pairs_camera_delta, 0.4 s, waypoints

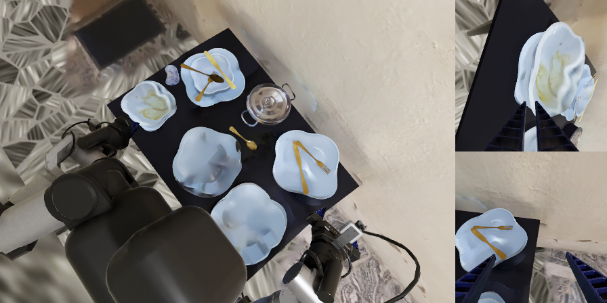R 338 209 855, 54 -44 72, 73 67 -13, 103. L -343 -98 1062, 21 -39 90, 31 -84 -43, 16. Camera 1098, 0 -25 -97

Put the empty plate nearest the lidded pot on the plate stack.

L: position x=-1 y=-1 z=-19 rotation rx=+0.1 ry=-0.1 rz=+0.4 grip=+1
